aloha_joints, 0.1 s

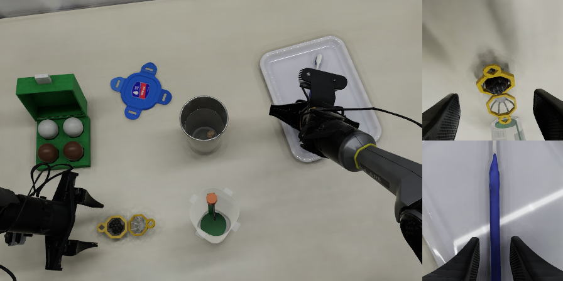R joints 19 110 -58 -52 27 86, 404 -223 43, 47 -17 -87, -36 -93 -1, 25. L joints 8 98 -40 -41 52 -38, 234 217 64, -6 -51 -86, 97 -22 6, 63. Camera 90 17 914, 31 -4 -95, -13 -99 0
[0.136, 1.702, -0.704, -0.723, 0.903, -0.664, 0.63, 0.336, 1.925, -1.008, -0.905, 0.468, 1.499, 0.26]

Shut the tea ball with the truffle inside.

[0.140, 1.703, -0.698, -0.738, 0.917, -0.669, 0.63, 0.336, 1.925, -1.008, -0.905, 0.468, 1.499, 0.26]
